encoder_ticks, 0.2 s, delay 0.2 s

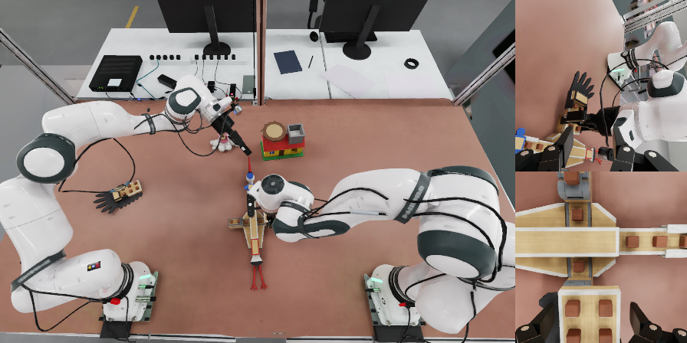R joints 46 21 14 -126 -10 146 -27, 269 -43 73, 0 0 -100, 100 9 0, 83. L joints 20 51 -64 -92 -18 110 31, 454 49 301, -59 -66 -46, -52 -12 84, 46. Camera 1 -1 1046, 44 1 -90, 1 -100 -1
2576,2285,2208,613,1929,3713,1743,83,2273,2626,1320,998,1845,3298,2399,46

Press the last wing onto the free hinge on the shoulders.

2564,2206,2227,612,1970,3638,1710,84,2418,2488,1315,859,1934,3259,2427,49
